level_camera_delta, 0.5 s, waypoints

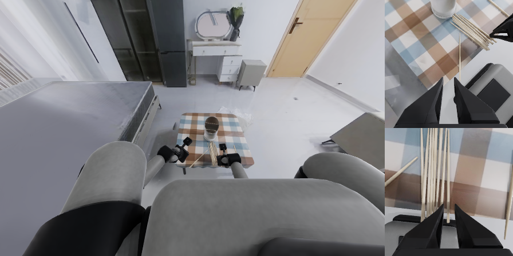R 207 745 371, -5 90 43, 100 0 10, 22. L -47 650 370, 38 83 41, 73 1 -68, 22. Base. Camera 772, -1 73 69, 100 1 0

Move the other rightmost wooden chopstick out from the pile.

R500511496499500500501 L500500500500500500501 B500500500
